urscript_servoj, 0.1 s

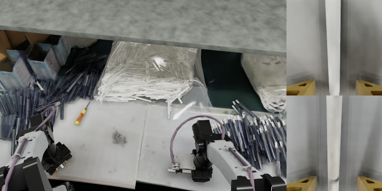R joints 12 79 37 -48 0 -83, 187 -189 12, 0 0 -100, 100 9 0, 34. L joints 30 71 31 -50 0 -25, 140 313 13, 0 1 -100, 82 -57 0, 35. Camera -99 -31 859, 57 8 -82, 14 -99 0
servoj([0.2146, 1.3758, 0.6373, -0.8382, 0.0039, -1.4438]) # right
rq_move(162) # right
servoj([0.5282, 1.2367, 0.5444, -0.8760, 0.0048, -0.4380]) # left
rq_move(160) # left

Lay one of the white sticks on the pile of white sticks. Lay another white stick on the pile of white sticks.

servoj([0.5278, 1.2436, 0.5416, -0.8703, 0.0051, -0.4385]) # left
rq_move(164) # left
